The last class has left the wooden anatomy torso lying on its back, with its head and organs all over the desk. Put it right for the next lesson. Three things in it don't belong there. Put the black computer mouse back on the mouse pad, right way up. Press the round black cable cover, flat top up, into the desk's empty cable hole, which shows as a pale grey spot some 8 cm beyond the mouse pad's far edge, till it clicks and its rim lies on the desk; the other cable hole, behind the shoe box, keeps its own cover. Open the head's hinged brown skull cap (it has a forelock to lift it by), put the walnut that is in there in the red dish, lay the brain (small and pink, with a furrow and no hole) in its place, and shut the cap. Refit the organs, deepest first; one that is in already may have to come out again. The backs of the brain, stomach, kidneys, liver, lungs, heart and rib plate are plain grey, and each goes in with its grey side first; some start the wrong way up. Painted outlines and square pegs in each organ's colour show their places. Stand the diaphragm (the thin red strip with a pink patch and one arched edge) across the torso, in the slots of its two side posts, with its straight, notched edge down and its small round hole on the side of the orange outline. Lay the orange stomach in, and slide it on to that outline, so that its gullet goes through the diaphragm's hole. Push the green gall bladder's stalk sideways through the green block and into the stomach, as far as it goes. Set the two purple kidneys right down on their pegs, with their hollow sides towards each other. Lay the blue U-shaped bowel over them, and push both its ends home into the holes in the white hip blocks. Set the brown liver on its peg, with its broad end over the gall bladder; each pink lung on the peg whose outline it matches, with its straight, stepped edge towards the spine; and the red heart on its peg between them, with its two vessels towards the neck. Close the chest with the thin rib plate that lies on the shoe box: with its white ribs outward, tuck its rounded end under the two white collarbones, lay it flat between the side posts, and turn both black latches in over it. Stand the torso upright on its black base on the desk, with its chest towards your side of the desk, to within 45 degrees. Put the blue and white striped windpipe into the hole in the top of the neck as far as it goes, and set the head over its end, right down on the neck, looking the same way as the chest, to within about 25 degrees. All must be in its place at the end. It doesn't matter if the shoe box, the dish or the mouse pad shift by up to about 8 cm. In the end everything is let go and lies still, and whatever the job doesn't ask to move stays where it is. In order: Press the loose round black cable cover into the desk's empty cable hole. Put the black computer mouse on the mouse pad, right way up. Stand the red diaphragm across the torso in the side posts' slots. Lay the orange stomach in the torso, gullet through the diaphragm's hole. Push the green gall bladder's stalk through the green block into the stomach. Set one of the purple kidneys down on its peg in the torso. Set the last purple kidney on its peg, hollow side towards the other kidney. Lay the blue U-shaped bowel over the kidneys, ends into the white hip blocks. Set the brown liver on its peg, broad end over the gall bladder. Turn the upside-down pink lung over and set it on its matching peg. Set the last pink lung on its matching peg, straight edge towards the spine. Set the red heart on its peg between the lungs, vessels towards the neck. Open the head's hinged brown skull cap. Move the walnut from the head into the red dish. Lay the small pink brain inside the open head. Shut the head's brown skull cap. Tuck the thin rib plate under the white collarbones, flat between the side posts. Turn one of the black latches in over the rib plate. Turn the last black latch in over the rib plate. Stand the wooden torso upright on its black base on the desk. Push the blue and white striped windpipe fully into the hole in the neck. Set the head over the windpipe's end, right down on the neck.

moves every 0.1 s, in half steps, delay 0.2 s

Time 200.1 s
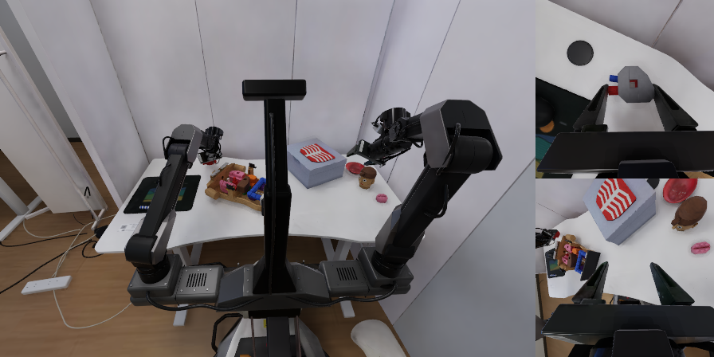C537 R583611423470573561589545489070 L431656490471572563589496546069

R441482548463500546500 L627420493524514487490
R444484546462502544500 L626420489524514485490
R443484541462502544500 L626422480524516485490
R445486537460502543500 L624424475524516485490
R448488535458502540500 L623422467522516483490
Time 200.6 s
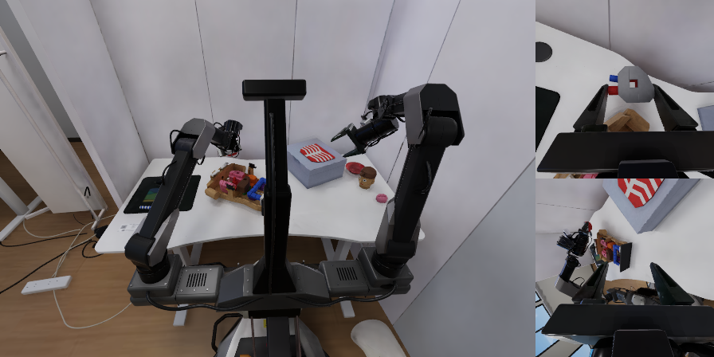C537 R568606434439570538562572469070 L459643489485563576592481534069

R449488533456502538500 L622422463523516480490
R451488532456502538500 L618422456521516479490
R453490528455502537500 L615422450521516479490
R456494525452502534500 L613422444520516477490
R457494524452502534500 L612422440520516477490
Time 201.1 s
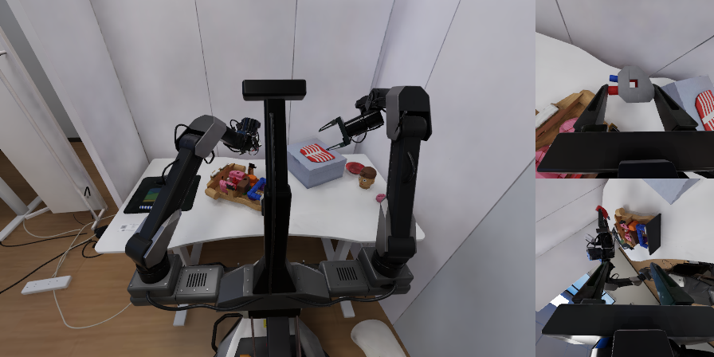C537 R556602441417553516534571439070 L486631480503552585592464518069

R463496522457500530500 L607422434519516476490
R468498518461500526500 L604422428517518474490
R472498514466500522500 L599422422515518474490
R477498510470500518500 L594420419516518473490
R480498507473500515500 L583424422515516474490
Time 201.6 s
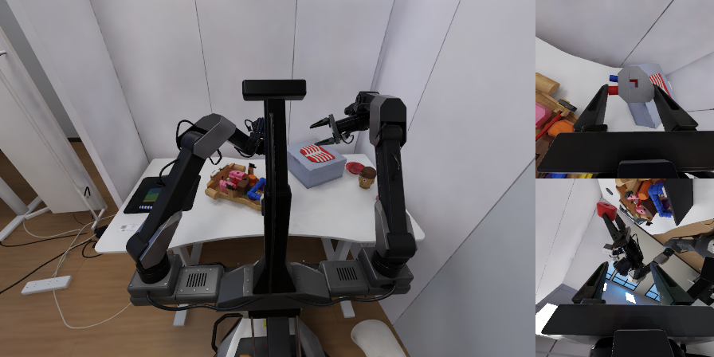C537 R547600446405532501515549414070 L510618466523540589585448502069

R481498506476500513500 L572432427513514475490
R489500502485498507500 L558442442509512479490
R496500501 L546452452508510482490
R498502501 L536460468508508485490
L531468478505506488490
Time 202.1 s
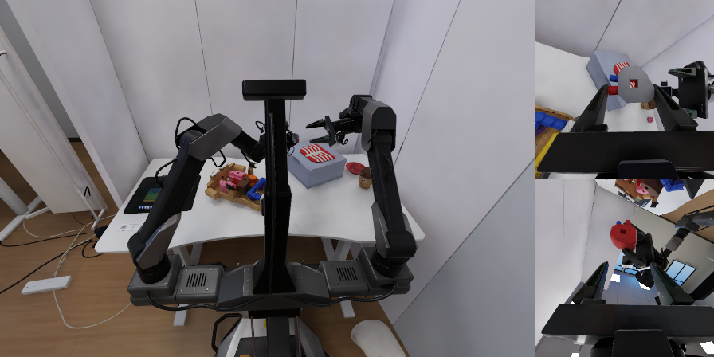C537 R543599447402522496511532406070 L527607450539528588575435488069

L516474488503502492490
L509476495503502492490
L505478496503500495490
L503478497503500495490
L503478497503500495490
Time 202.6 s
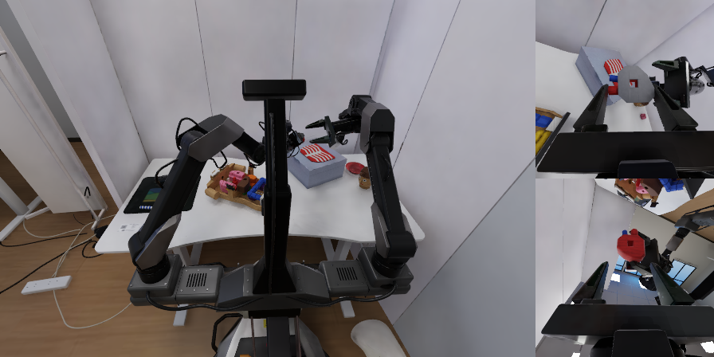C537 R543600448402521496511532406070 L531605447543526587572432485069

L503478497503500495490
L503482500
L502486499
L500490500
L500496500
hold
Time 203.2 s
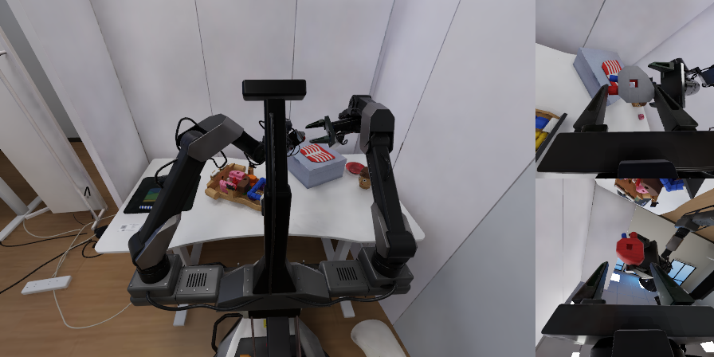C537 R543600448402521496511533406070 L532603447543524587570431484069

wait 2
R484512500
R469524501
R461520492
R462508490
R472506492
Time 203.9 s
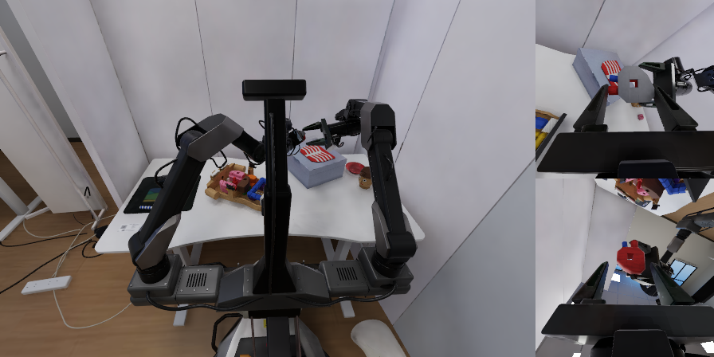C537 R539603449402521496511532406070 L532603447543524587570431484069

R478506496
R485504498
R487502498
R490502498
R493502498
